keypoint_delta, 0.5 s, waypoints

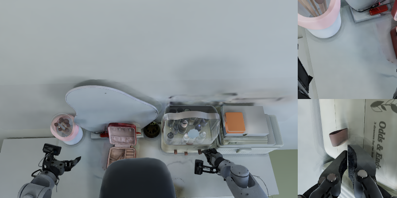R 289 1208 307, -38 65 65, -1 -71 70, 0. L -387 1097 265, 18 59 79, 98 -1 -22, 121. Camera 1299, 0 89 45, 100 0 0

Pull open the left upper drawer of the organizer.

R491496456498492507503493507
